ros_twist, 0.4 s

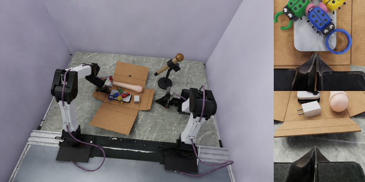R 307 -163 38, 23 97 -12, 97 -23 -2, 0. L 347 177 28, -14 -71 -69, -98 17 2, 0. Camera -173 -46 924, 53 2 -85, 8 -100 2

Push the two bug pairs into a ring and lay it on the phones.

right_twist: {linear: {x: 0.000, y: 0.000, z: 0.000}, angular: {x: 0.00, y: 0.00, z: 0.00}}
right_gripper: {position: 0.000}
left_twist: {linear: {x: -0.002, y: -0.016, z: 0.002}, angular: {x: 0.00, y: 0.00, z: 0.00}}
left_gripper: {position: 0.000}
